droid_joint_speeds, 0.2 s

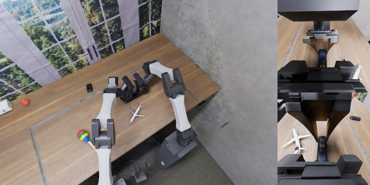R joints -10 134 101 -67 -49 -102, 422 -223 17, 2 76 -65, 100 -4 -2, 38. L joints -35 141 120 -36 39 46, 425 -140 44, -1 -76 -65, -100 3 -1, 32. Camera -48 97 991, 42 -28 -86, -56 -83 0

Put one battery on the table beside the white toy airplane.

[0.00, 0.00, 0.00, 0.00, 0.00, 0.00, 0.64, 0.00, 0.02, 0.01, -0.01, 0.00, 0.00, 0.57]
